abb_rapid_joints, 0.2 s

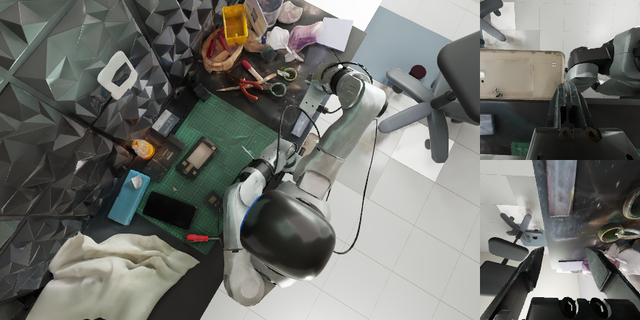R joints -15 -124 73 -4 6 -12 26, 88 -443 74, -1 -34 -94, 100 0 -1, 59. L joints -107 -37 -111 41 -47 -3 -58, 18 -186 -2, -41 0 -91, -2 100 1, 1. Camera 96 21 921, 10 -16 -98, -86 -52 0
T_ROB_R: MoveAbsJ [-15.3,-124.3,72.9,-3.9,6.1,-12.1,26.2], vmax, fine, tool0;
T_ROB_R: g_MoveTo 59.3;
T_ROB_L: MoveAbsJ [-106.9,-36.9,-111.3,40.6,-47.3,-2.5,-57.9], vmax, fine, tool0;
T_ROB_L: g_MoveTo 0.7;

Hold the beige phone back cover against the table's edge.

T_ROB_R: MoveAbsJ [-15.4,-124.5,72.7,-3.7,6.6,-11.9,26.5], vmax, fine, tool0;
T_ROB_R: g_MoveTo 60.5;
T_ROB_L: g_MoveTo 0.0;
